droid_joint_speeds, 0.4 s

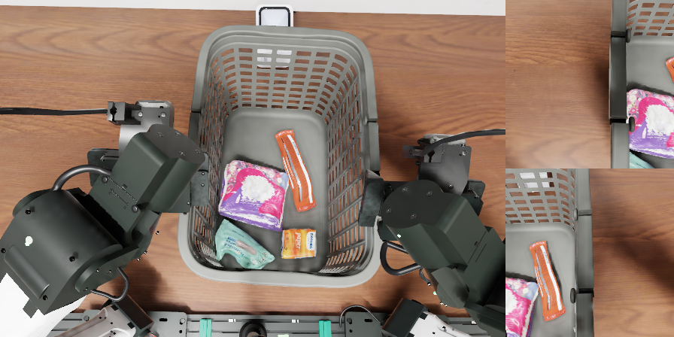R joints 53 58 90 -85 37 40, 195 -168 374, 76 -1 -65, -2 -100 0, 93. L joints -41 68 97 -86 -27 -32, 220 157 371, 68 0 -74, -2 -100 -2, 93. Camera 17 41 898, 34 -1 -94, 1 -100 2

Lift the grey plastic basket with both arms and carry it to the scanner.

done
